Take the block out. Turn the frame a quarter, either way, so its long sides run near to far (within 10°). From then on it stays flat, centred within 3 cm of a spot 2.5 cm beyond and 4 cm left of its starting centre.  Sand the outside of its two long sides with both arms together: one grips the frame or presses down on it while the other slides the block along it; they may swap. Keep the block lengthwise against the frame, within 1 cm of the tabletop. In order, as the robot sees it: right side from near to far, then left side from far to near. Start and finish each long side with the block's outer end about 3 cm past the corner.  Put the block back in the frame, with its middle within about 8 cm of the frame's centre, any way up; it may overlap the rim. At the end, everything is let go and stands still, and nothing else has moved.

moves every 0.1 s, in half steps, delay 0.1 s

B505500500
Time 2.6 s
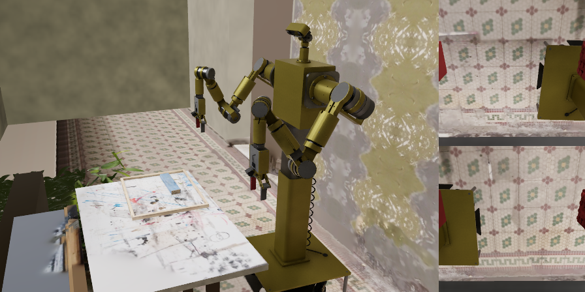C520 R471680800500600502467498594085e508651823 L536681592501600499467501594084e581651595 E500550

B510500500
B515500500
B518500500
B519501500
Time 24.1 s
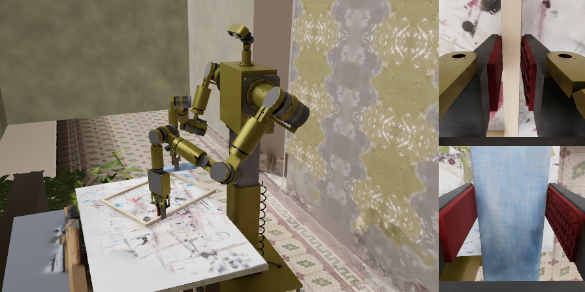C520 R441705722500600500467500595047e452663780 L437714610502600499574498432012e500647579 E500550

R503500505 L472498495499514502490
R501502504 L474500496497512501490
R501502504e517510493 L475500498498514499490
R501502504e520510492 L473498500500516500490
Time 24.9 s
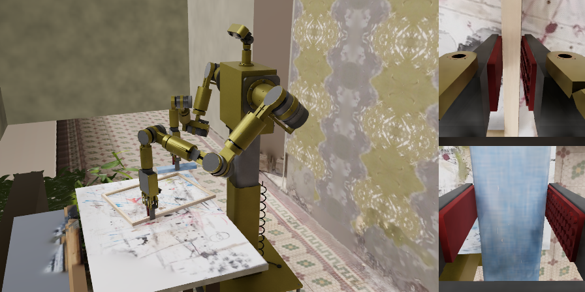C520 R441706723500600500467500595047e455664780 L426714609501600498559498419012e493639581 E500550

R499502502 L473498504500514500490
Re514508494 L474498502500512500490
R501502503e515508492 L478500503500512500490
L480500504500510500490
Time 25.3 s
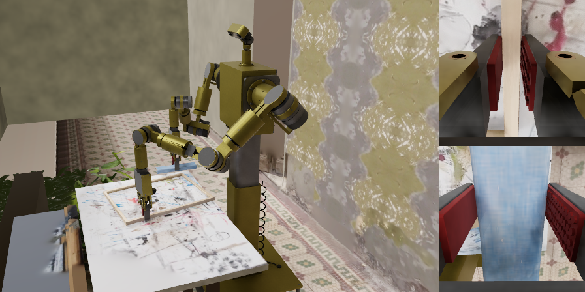C520 R441706724500600500467500595047e456665780 L420714610501600498551498414012e489635584 E500550

R499502502 L482500503500508500490
L484500503500508500490
L485500501500508500490
L487500502500508500490
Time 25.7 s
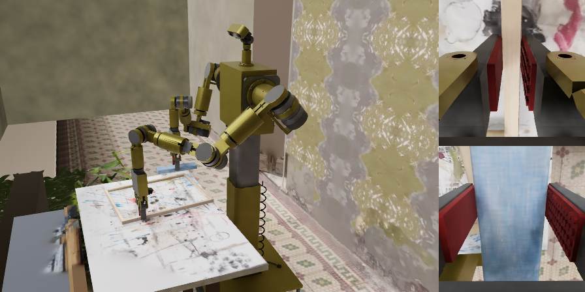C520 R441706724500600500467500595047e457666779 L417714610501600499546498411012e486632586 E500550

L491500503500506500490
L491500503500506500490
R502502501e510504495 L491500501
Re510504495 L491500501500504500490
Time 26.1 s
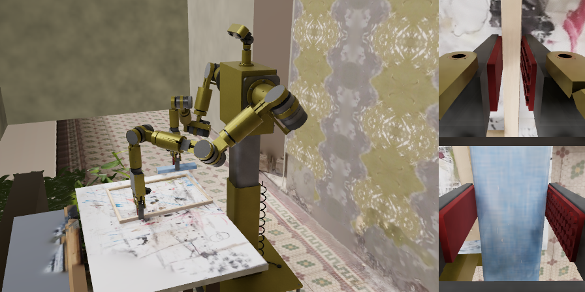C520 R441706725500600500467499594047e457666779 L414714611501600499541498409012e485629588 E500550

L491500503500504500490
L493500502498506499490
L495500503
L495500503
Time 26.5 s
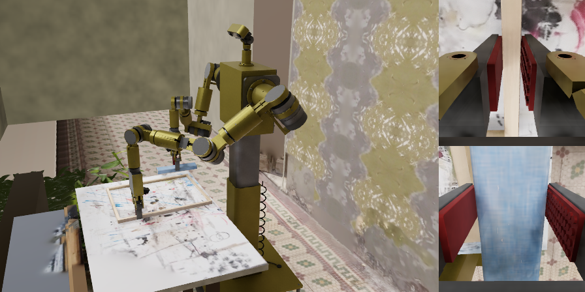C520 R441706724500600500467500594047e458666779 L413714612501600498539498408012e484628589 E500550

L493500502500504500490
L496500501
L496500501
L496500501500504500490
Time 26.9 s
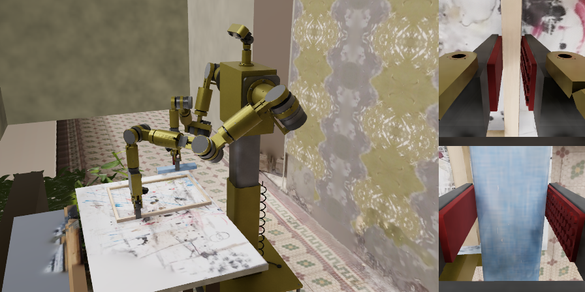C520 R441706724500600500467500595047e458666779 L412714612501600498538498407012e483626591 E500550

R500502500 L496500501
L495500503
L495500503500502500490
L496502501500504500490
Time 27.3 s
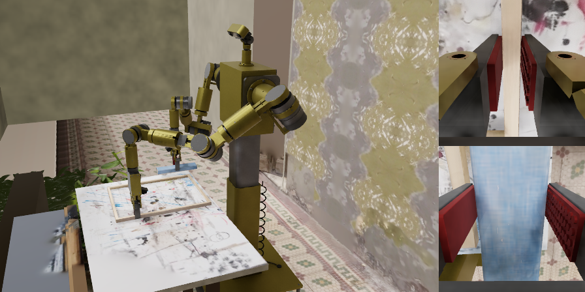C520 R441706724500600500467500595047e458666779 L411714612501600498536498407012e482625592 E500550

L496500501
L496500501500504500490
L496500501
hold
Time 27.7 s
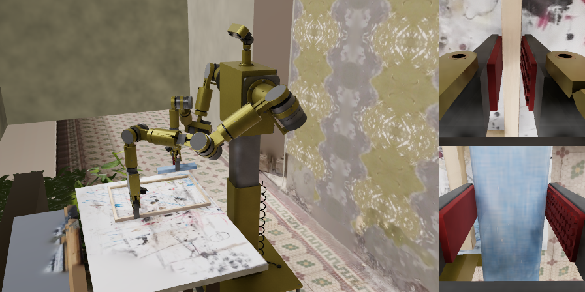C520 R441706724500600500467500595047e458666779 L410714612501600498534498406012e481624593 E500550

hold
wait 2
R500510494498498499490
R502518486494498498490
R503522484
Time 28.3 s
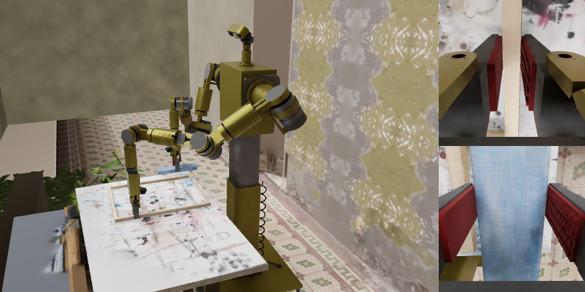C520 R441708723500600499466501594047e458666780 L410714612501600498534498406012e481624593 E500550

R504522482497500497490
R503512490
R503510490
R507512483e519506487
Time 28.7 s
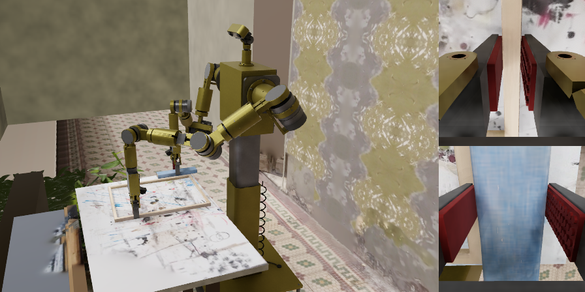C520 R442711720502600497467504594047e459667780 L410714612501600498534498406012e481624593 E500550

R494506487e511502487
R480500489
R479498493
R481498494
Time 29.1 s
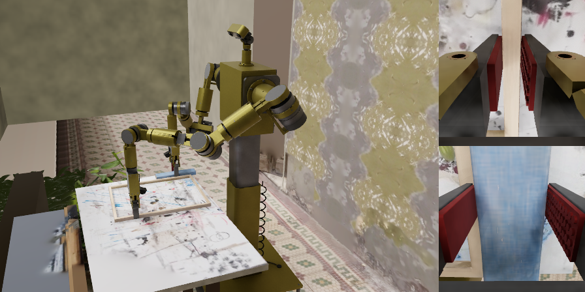C520 R440713718502600497467503594047e460667778 L410714612501600498533498406012e481624593 E500550

R476498490
R472498489
R474500490
R474500490
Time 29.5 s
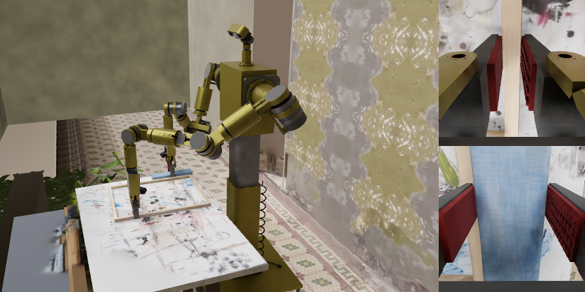C520 R435712717502600497467503594047e457665777 L410714612501600498533498406012e481624593 E500550

R474498490
R472498489
R480498491e477488505
R480498491e477486507
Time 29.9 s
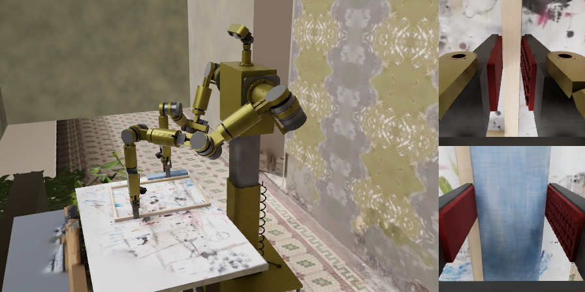C520 R430712715502600497467503594047e454663776 L410714612501600498533497406012e481624593 E500550

R473500491
R474500490
R475498488
R472498489
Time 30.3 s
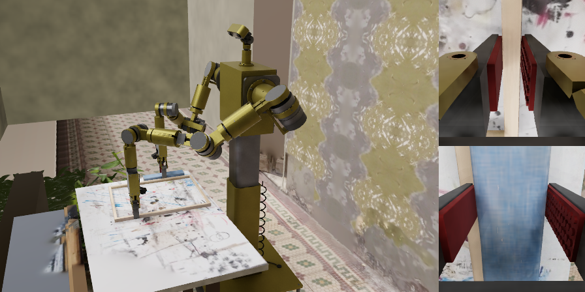C520 R424712713502600497467503594047e449659776 L410714612501600498533497406012e481624593 E500550

R472498489e473480504
R474498490e471480505
R479498493
R479500493
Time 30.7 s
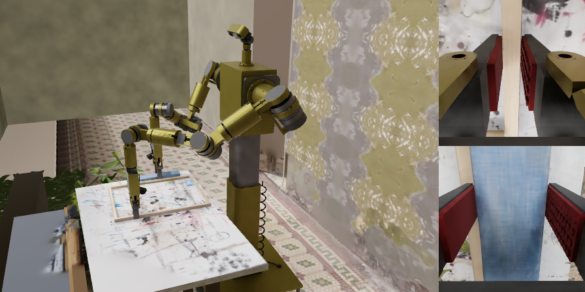C520 R419712711502600497467503594047e445656775 L410714612501600498533497406012e481624593 E500550

R476500490
R475498488
R474498490e476478503
R472498489e473476504
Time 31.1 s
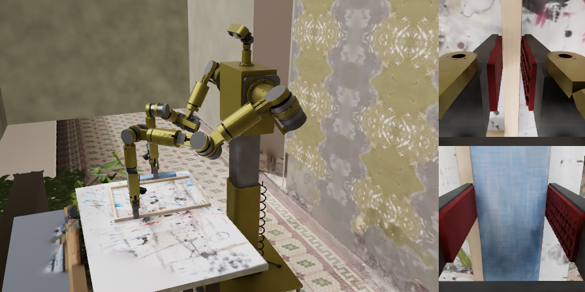C520 R414712709502600497467503594047e442653774 L410714612501600498533497406012e481624593 E500550

R470498490
R472498489
R482498492
R482500492
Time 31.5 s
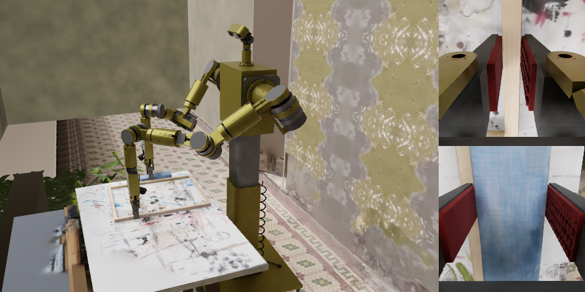C520 R409712707502600497466503594047e438648773 L410714612501600498534497406012e481624593 E500550

R476500488
R472498489e477474501
R474498490e476474503
R471498491
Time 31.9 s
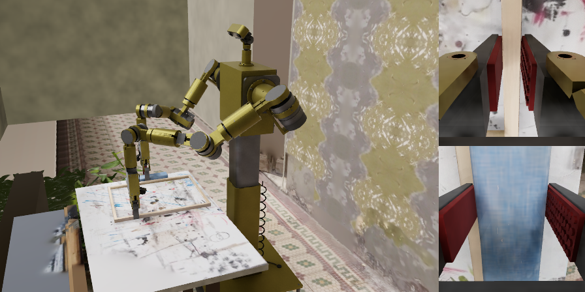C520 R404712705502600497466503594047e435644772 L410714612501600497534497406012e481624593 E500550

R472500489
R474500490
R476498490
R476498490
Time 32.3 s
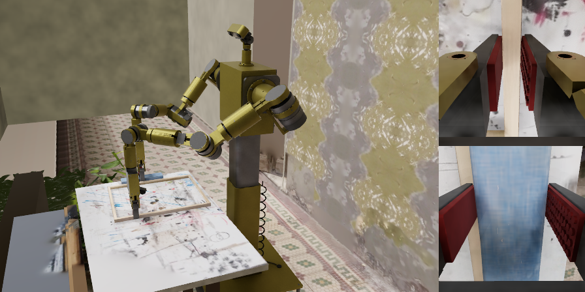C520 R398712703502600497466503594047e433640770 L410714612501600497534497406012e481624593 E500550

R475498488e482472496
R475498488e482470496
R471498491
R474500490
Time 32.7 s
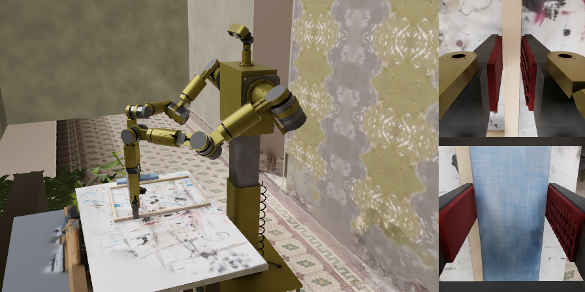C520 R393712701502600497466503594047e430634768 L410714612501600497534497406012e481623593 E500550

R474498490
R474498490
R476498490
R476498488e489470488
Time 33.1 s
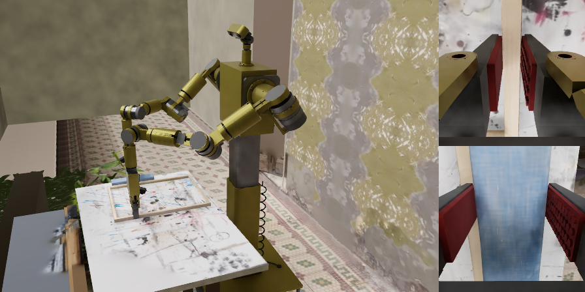C520 R387712699502600497466503594047e429629763 L410714612501600497534497406012e481623593 E500550

R475500488e490464486
R472498489
R474496490
R475496488
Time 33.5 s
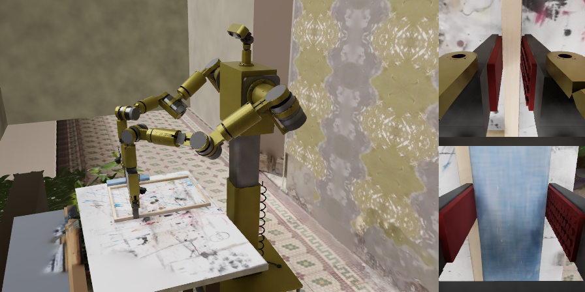C520 R382712697502600497466503594047e428621758 L410714612501600497534497406012e481624593 E500550

R475498488
R475496486e513430445
R479496487e513446454
R478492503 L497504501e501512496
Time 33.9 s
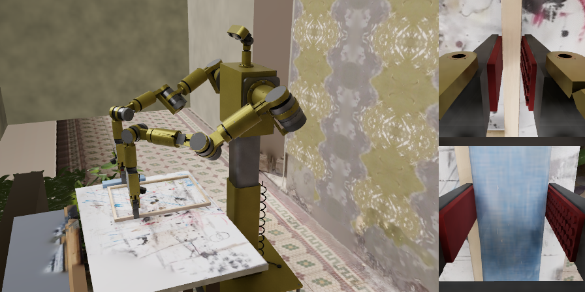C520 R376712695502600497466504594047e428609750 L410713612502600497534497406012e481625592 E500550

R486490517 L497504501e502498501
R494492511
R496486505e486534536
R499478502e489530534 L500496500
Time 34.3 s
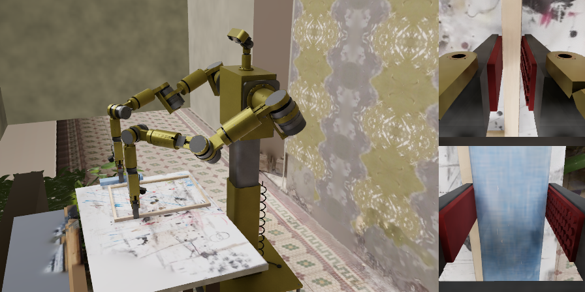C520 R374709696502600497467503594047e428607750 L410714613501600498533498406012e481627592 E500550

R501476498
R499474502
R497472501
R497472501
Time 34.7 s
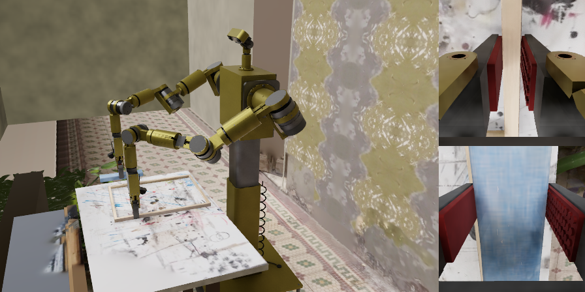C520 R374704697502600497467504594047e425610754 L410714613501600498533498406012e481627592 E500550

R498472499
R498474499
R500486500
hold
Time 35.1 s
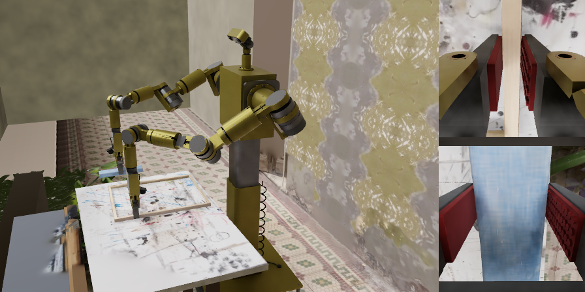C520 R374699697502600497467504594047e425608755 L410714613501600498533498406012e481627592 E500550

hold
hold
hold
R508504494e498514508
R534514479502498501490e504528501
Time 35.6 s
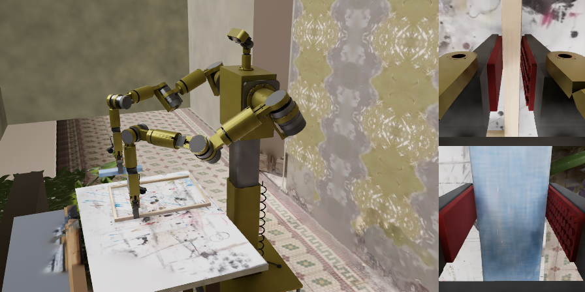C520 R374699697502600496467504594047e425609755 L410714613501600498533498406012e481627592 E500550

R569526461504496499490e511542493
R601532448506496500490e522554484
R627532438504496499490e530566480
R645530433e537570476
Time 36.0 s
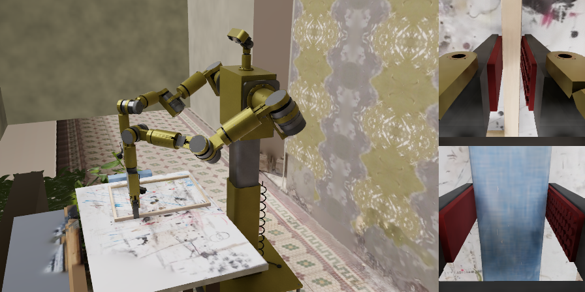C520 R394704686502600500466500594047e429619753 L410714613501600498533498406012e481627592 E500550

R655520434e541570475
R656510439496498501490e545566477
R647500446494500500490e544560481
R629494459492500499490e541550484
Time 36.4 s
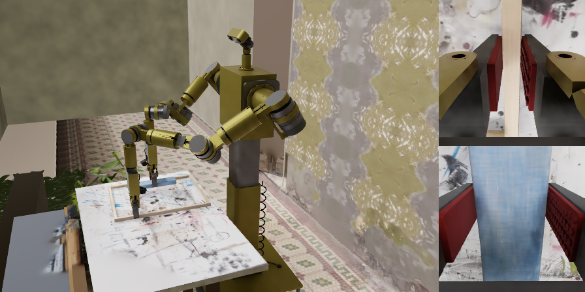C520 R422706675501600499466502594047e436631749 L410714613501600498533498406012e481627592 E500550

R598490469492500498490e533538490
R558494483e520522492
R523496495e507508498
R504500499
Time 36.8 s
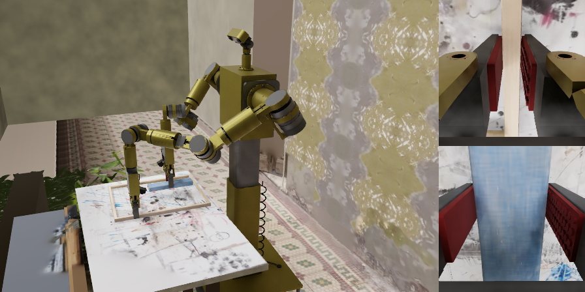C520 R440704670502600495466506594047e442638746 L410714613501600498533498406012e481627592 E500550

hold
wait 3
R499514502 L501500498500500500538
R497524501 L501500498500500500538
R497530501 L502502501500500500534
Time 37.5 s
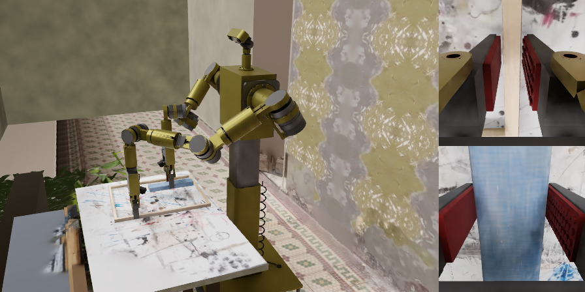C520 R440707670502600495467506594047e443639746 L410714613501600498533498406035e481627592 E500550

R500530500e518528504 L502502501500500500514
R499526502e520530502
R504520499
R502518501
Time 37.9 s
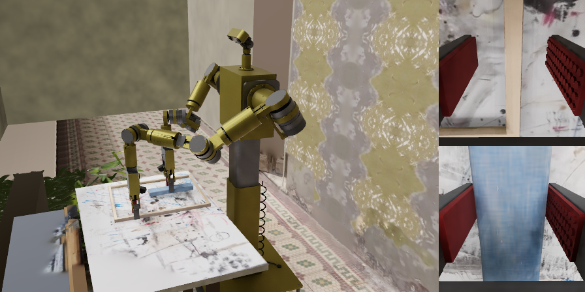C520 R439712670502600495466505594047e445642747 L409714613501600498533498406049e481627592 E500550

R500510500500500500517
R500502500500500500517
R500500500498500499516
R500502500500500500509
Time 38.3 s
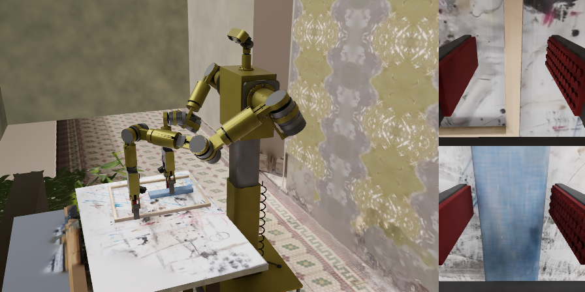C520 R440713670503600495467506594061e445643747 L409714613501600498533498406049e481627592 E500550

hold
hold
hold
R500490500 L500488500500500500517
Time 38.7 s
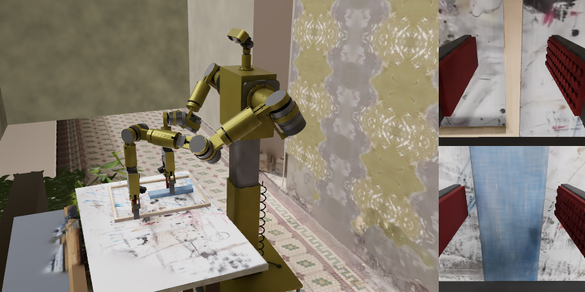C520 R440713670503600495467505594062e445643747 L409714613501600498533498406049e481626592 E500550

R500478500 L500476500500500500517
R499472497 L500474500500500500512
R501472498 L498472499
R500472500 L498472499
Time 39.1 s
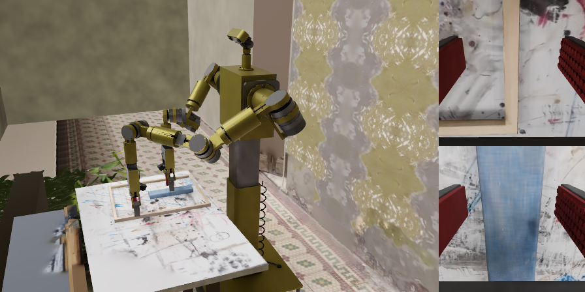C520 R439709670502600495466505594062e444641746 L410709613501600498533498406064e480625591 E500550

R498472499 L498472499
R498472499 L500474500
R500478500 L500478500
R500490500 L497490501
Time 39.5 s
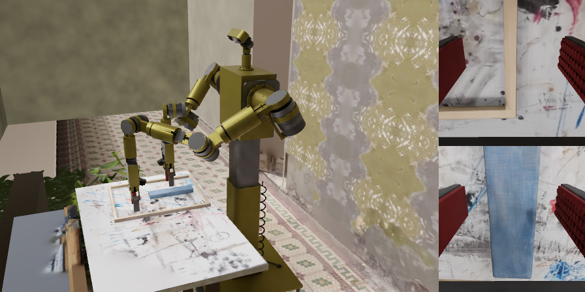C520 R439703670502600495466505594062e442638746 L410704613501600498533498406064e480623590 E500550

hold
hold
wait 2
R464510535e487516527
R384530618504500501500e464544587
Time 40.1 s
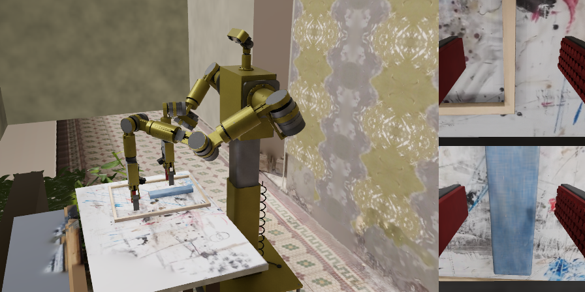C520 R437702672502600495466506594062e440640751 L410703613501600498533498406064e480623590 E500550

R329542691510502503500e453556632
R359532671510504503500e466540611
R438514581506504502500e488516551
R489504515
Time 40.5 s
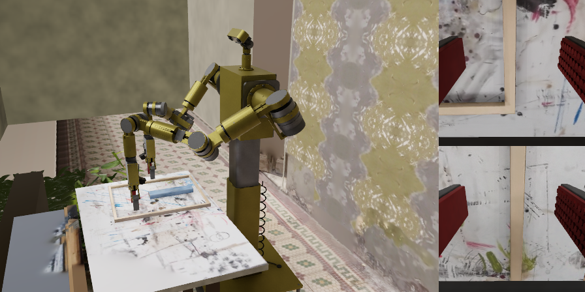C520 R411708703500600500467500594062e435646767 L410703613501600498533498406064e479623590 E500550

hold
hold
hold
L506502514e501508503
L522508557e503520518
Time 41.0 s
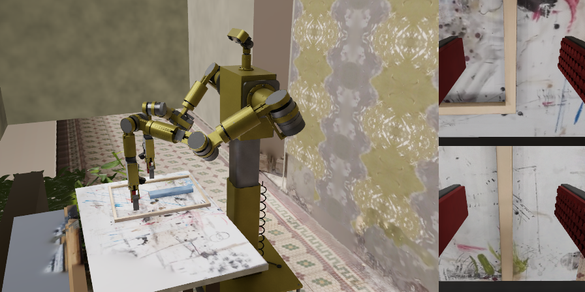C520 R411708702500600501467500594062e435646768 L410703613501600498533498406064e479623591 E500550

L543514610498502499500e504530541
L563516650e506536561
L580510670e508540572
L589502669502502501500e512538573
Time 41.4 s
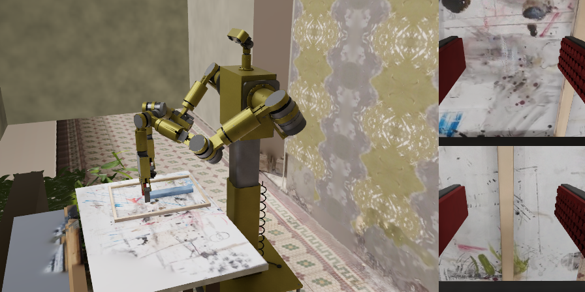C520 R411708702500600501467500594062e434646768 L420704638501600497534497406064e481629599 E500550

L587494654504502501500e514532568
L574492622506502502500e512524554
L550494575e509516532
L521498528e504506514
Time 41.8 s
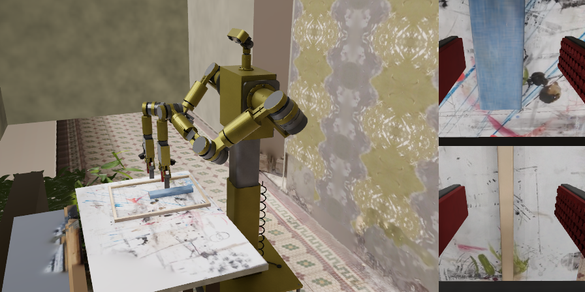C520 R411708702500600501467500594062e435646768 L436703667500600500533500406064e483635611 E500550

L503500505
hold
hold
hold
R500504500500500500488 L505512504500500500505
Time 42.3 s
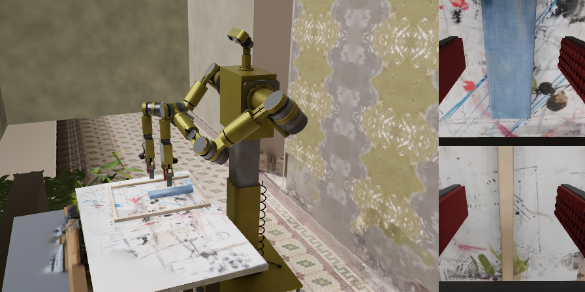C520 R411708702500600501467500594062e435646768 L437703669500600500533500406064e483636613 E500550

R503506499500500500488 L508522507500500500505
R503508499502500501489 L513526506
R501510498 L513526506e517530514
R501510498 L511528506e520532517
